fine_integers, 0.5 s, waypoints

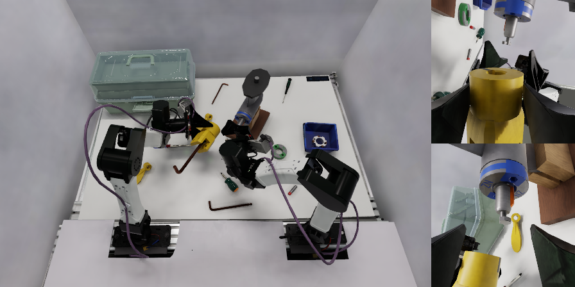R 349 -33 156, 97 -21 -13, -21 -42 -89, 81. L 352 63 146, 15 -98 -14, 16 -11 98, 63. Camera -167 25 946, 50 2 -87, -1 -100 -2
34857,-3334,15594,-15878,12322,-15988,8112,35243,6256,14576,16888,2518,30,6255

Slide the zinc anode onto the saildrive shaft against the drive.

26649,-4087,15973,-16119,11221,-14037,4548,31546,-499,15044,15615,1889,910,2103
